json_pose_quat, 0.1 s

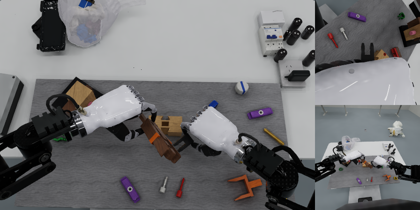R 367 -72 183, -9 61 -79, 70 60 39, 26, tips -56 113 185, -63 165 204, -63 120 151, -83 124 141, -103 129 132. L 373 30 271, -26 -71 -66, 66 -63 41, 25, tips 36 114 188, 39 176 198, 43 127 147, 64 131 139, 85 135 132. Camera 150 3 977, 36 1 -93, 2 -100 0
{"right": {"position": [0.367, -0.072, 0.183], "rotation": [0.163, -0.348, -0.879, -0.284], "gripper": 0.026, "thumb": [-0.056, 0.113, 0.185], "index": [-0.063, 0.165, 0.204], "middle": [-0.063, 0.120, 0.151], "ring": [-0.083, 0.124, 0.141], "little": [-0.103, 0.129, 0.132]}, "left": {"position": [0.373, 0.030, 0.271], "rotation": [0.324, 0.865, 0.284, -0.257], "gripper": 0.025, "thumb": [0.036, 0.114, 0.188], "index": [0.039, 0.176, 0.198], "middle": [0.043, 0.127, 0.147], "ring": [0.064, 0.131, 0.139], "little": [0.085, 0.135, 0.132]}}

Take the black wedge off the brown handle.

{"right": {"position": [0.361, -0.066, 0.159], "rotation": [0.196, -0.378, -0.867, -0.260], "gripper": 0.000}, "left": {"gripper": 0.000}}
